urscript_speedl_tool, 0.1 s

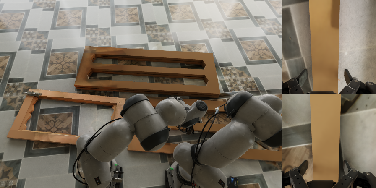R 682 1173 355, 0 100 1, -7 1 -100, 89. L 346 1169 375, 0 100 0, 7 0 100, 89. Camera 1187, 2 88 48, 100 -2 0

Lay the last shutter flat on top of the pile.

speedl(in_tool([-0.003, -0.004, 0.000, 0.00, 0.00, 0.00]), a=5) # right
rq_move(0) # right
speedl(in_tool([0.008, 0.000, 0.019, 0.02, 0.06, 0.05]), a=5) # left
rq_move(1) # left
